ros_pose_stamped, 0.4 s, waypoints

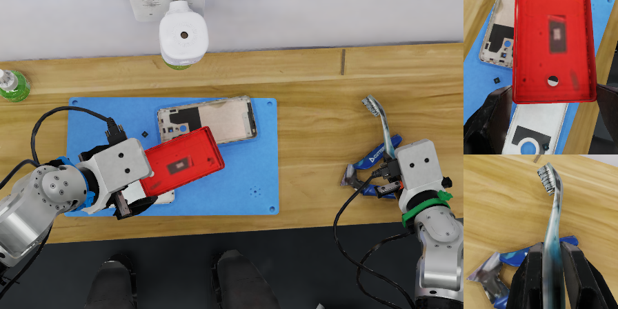R 293 -286 59, 75 15 -64, 32 -93 16, 14. L 248 86 101, 25 -58 -77, -91 -41 2, 65. Camera 144 9 864, 18 -6 -98, 1 -100 6
right_pose: {position: {x: 0.2926, y: -0.2861, z: 0.0590}, orientation: {x: 0.886, y: 0.182, z: 0.426, w: 0.001}}
right_gripper: {position: 0.0143}
left_pose: {position: {x: 0.2478, y: 0.0856, z: 0.1007}, orientation: {x: 0.792, y: -0.508, z: 0.279, w: 0.190}}
left_gripper: {position: 0.0648}

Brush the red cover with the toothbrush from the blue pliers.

right_pose: {position: {x: 0.2895, y: -0.2972, z: 0.0290}, orientation: {x: 0.897, y: 0.149, z: 0.416, w: -0.006}}
right_gripper: {position: 0.0000}
left_pose: {position: {x: 0.2444, y: 0.0647, z: 0.0906}, orientation: {x: 0.783, y: -0.525, z: 0.274, w: 0.192}}
left_gripper: {position: 0.0234}
